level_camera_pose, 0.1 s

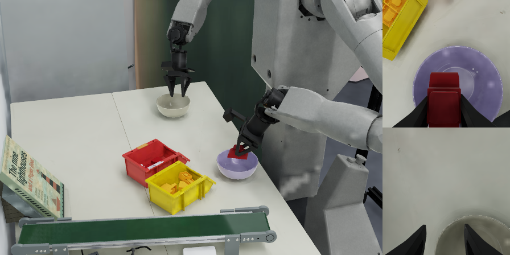R -50 940 1797, -3 84 -54, -92 18 34, 40. L 149 953 1446, -46 88 12, 25 0 97, 30. Camera 1054, 0 52 86, 100 0 0
R488735699497584446408518534040 L537738611454588512525500597030

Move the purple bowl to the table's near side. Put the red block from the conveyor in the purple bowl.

R484735705495585447408516535042 L536740612453587511524501597000
